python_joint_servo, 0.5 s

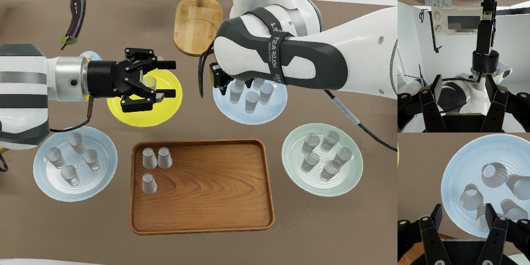R joints 24 21 7 -105 -1 127 9, 540 -66 79, -1 6 -100, 41 -91 -6, 62. L joints -8 6 -8 -139 -103 100 -33, 467 69 194, 9 -100 0, 100 9 0, 68. Camera -16 3 850, 49 1 -87, 6 -100 2
right.servo_j([0.427, 0.363, 0.121, -1.834, -0.016, 2.224, 0.150])
right.gripper.move(0.062)
left.servo_j([-0.137, 0.110, -0.138, -2.423, -1.800, 1.740, -0.578])
left.gripper.move(0.068)

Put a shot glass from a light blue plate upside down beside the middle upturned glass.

right.servo_j([0.449, 0.426, 0.092, -1.793, -0.073, 2.224, 0.200])
left.servo_j([-0.137, 0.108, -0.138, -2.423, -1.800, 1.740, -0.578])
